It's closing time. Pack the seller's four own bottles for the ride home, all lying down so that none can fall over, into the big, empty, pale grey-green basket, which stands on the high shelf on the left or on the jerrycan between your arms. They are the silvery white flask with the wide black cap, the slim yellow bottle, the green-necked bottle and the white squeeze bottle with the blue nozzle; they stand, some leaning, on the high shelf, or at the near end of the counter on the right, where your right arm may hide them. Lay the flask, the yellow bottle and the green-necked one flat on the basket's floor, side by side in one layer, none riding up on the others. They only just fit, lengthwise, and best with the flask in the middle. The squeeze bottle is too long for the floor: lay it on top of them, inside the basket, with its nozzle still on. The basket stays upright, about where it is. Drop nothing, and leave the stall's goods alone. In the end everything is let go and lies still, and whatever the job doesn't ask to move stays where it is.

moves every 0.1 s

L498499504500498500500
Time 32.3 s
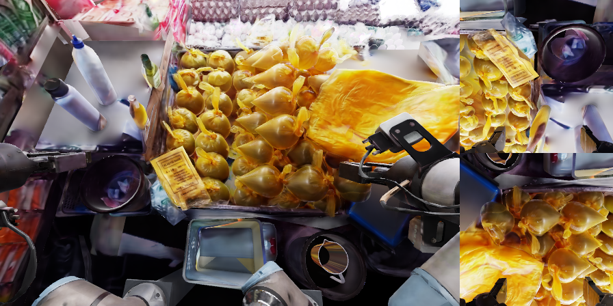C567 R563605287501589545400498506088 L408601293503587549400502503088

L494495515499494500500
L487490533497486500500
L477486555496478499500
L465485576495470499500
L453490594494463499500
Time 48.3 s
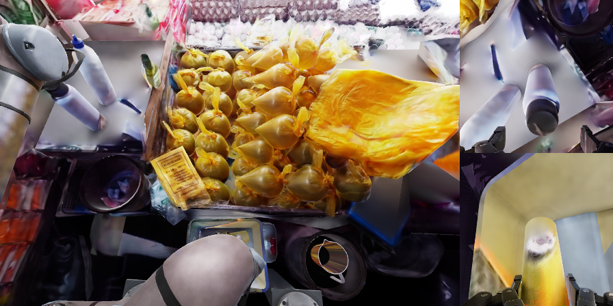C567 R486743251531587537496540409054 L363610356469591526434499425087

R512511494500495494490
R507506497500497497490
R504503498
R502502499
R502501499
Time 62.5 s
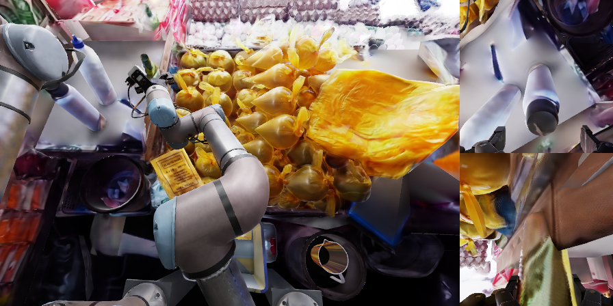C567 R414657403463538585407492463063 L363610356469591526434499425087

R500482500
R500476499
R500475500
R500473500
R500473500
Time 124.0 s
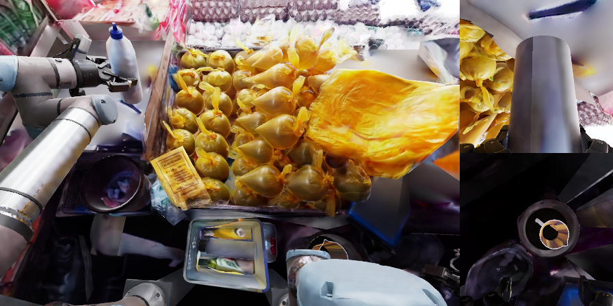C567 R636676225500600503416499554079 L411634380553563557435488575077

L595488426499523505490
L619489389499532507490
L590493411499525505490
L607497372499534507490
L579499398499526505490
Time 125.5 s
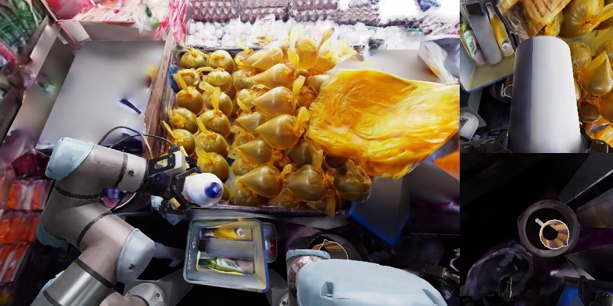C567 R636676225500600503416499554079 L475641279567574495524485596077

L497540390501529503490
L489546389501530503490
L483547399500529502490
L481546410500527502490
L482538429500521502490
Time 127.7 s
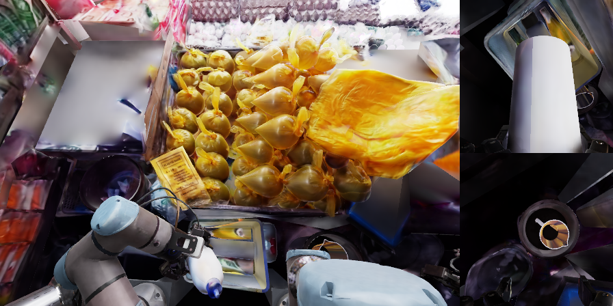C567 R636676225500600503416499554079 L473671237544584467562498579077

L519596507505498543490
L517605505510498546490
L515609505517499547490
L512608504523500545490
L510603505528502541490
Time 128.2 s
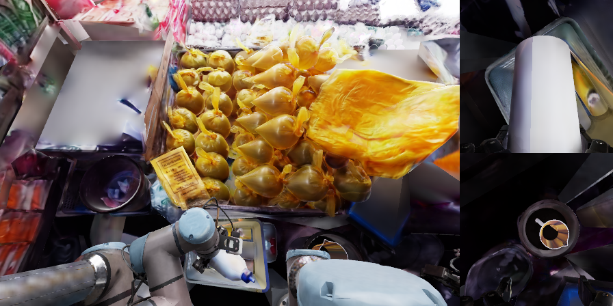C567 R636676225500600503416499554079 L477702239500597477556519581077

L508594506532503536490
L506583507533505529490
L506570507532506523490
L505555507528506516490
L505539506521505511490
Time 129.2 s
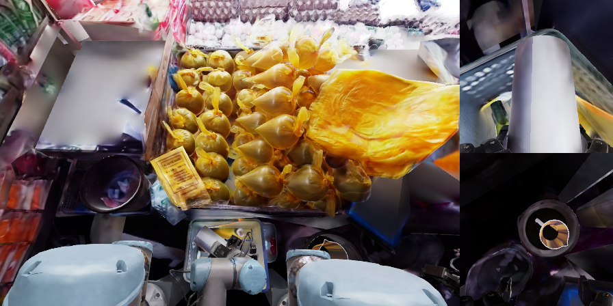C567 R636676225500600503416499554079 L479731242465592517556506583077

hold
hold
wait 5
L499506500
L498512500
L498518500
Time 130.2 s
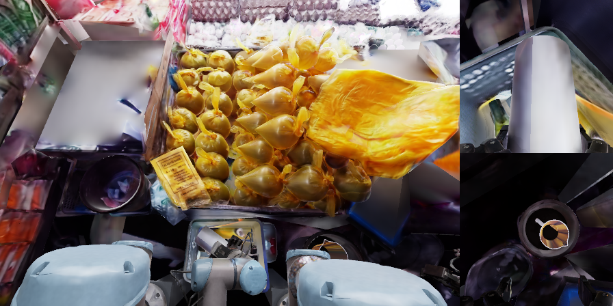C567 R636676225500600503416499554079 L480732242466592517556505583077

L497522500
L496524500
L496524500
L496520500
L497517500
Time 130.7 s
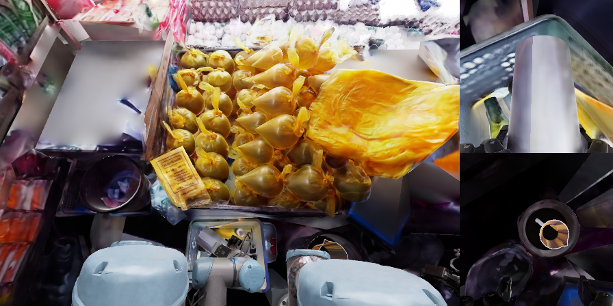C567 R636676225500600503416499554079 L479738242466592517556505583077

L497514500
L498510500
L498506500
L498504500500500500514
L498502500500500500511
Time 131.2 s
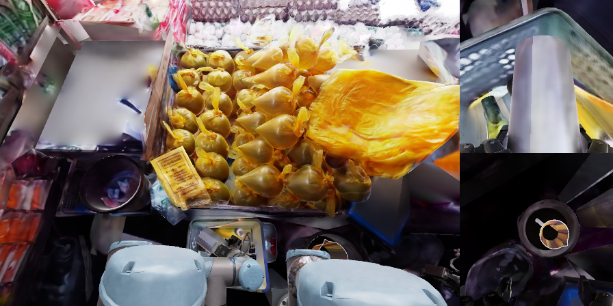C567 R636676225500600503416499554079 L479741242466592517556505583077

L498500500500500500511
L498499500500500501511
L500493500500500501510
L501487499
L504481498
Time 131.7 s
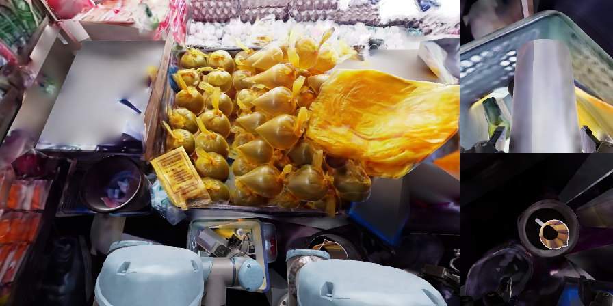C567 R636676225500600503416499554079 L478740242465592517556506583087

L505478497
L504477498
L503476498
L502475499
L502479499
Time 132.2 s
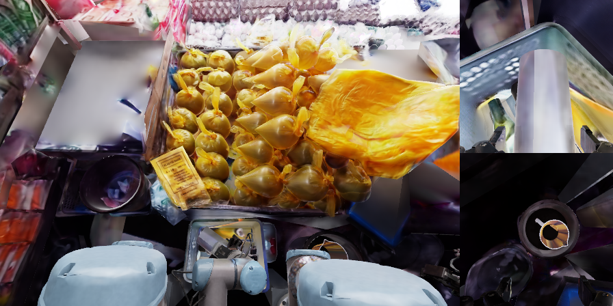C567 R636676225500600503416499554079 L479733241465592517556506583087

L502485499
L501490500
L501495500
L501497500
L501498500
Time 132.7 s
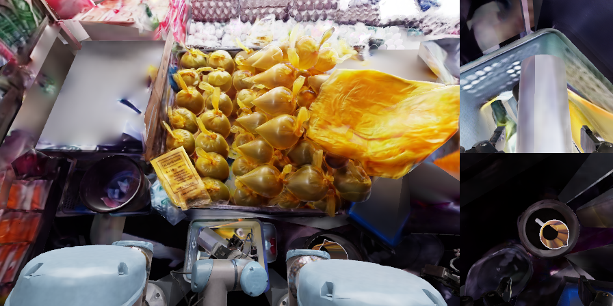C567 R636676225500600503416499554079 L479731241465592517556506583087

hold
hold
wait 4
L504496499499498498500
L515483499495492493500
L529462500489484486500
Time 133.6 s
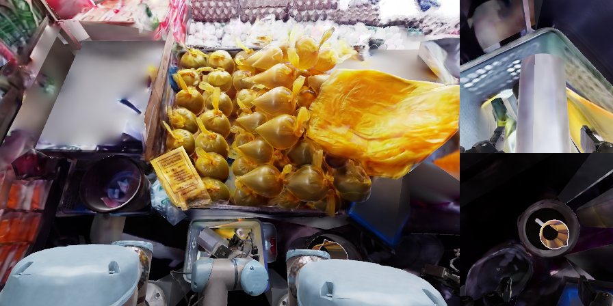C567 R636676225500600503416499554079 L481729241467593515554506584087

L544434504483476478500
L553405510479470471500
L553380518478468466500
L540400517483475472500
L531392521485477472500
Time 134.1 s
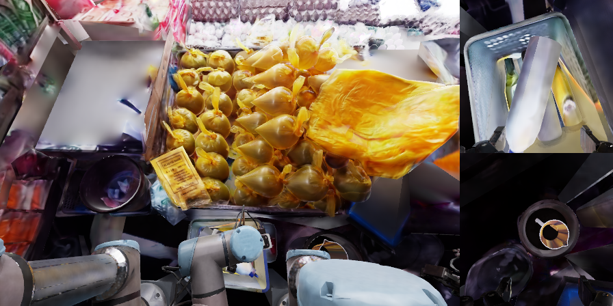C567 R636676225500600503416499554079 L495703244494599491531511594087

L521397522488480474500
L514411519490484478500
L508435514493489484500
L504459509496493490500
L501478504498496495500
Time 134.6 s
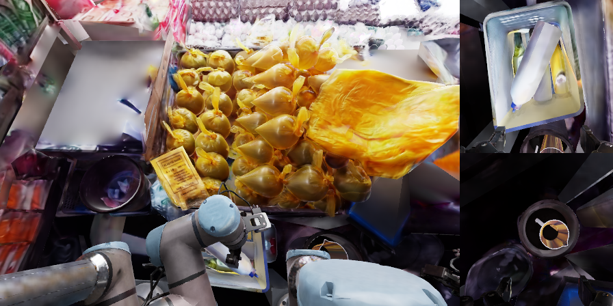C567 R636676225500600503416499554079 L499679249516597482519514597087

L501490502499498498500
L500496501
hold
hold
hold
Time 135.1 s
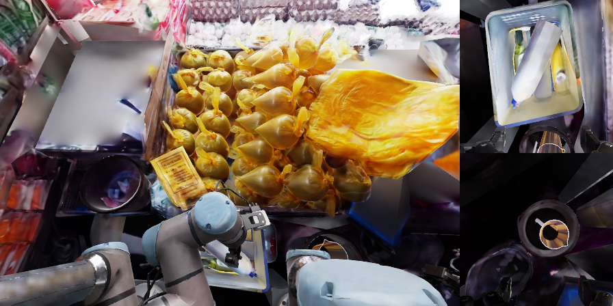C567 R636676225500600503416499554079 L499678250518597482518515597087

hold
hold
hold
hold
hold
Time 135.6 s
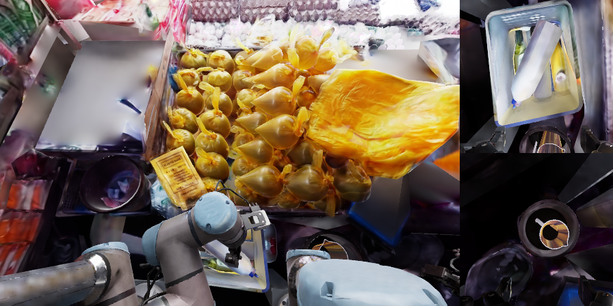C567 R636676225500600503416499554079 L499678250518597482518515597087

hold
hold
hold
hold
hold
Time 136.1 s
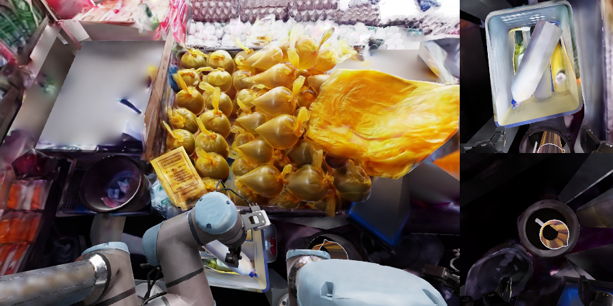C567 R636676225500600503416499554079 L500678250517597482518515597087

done
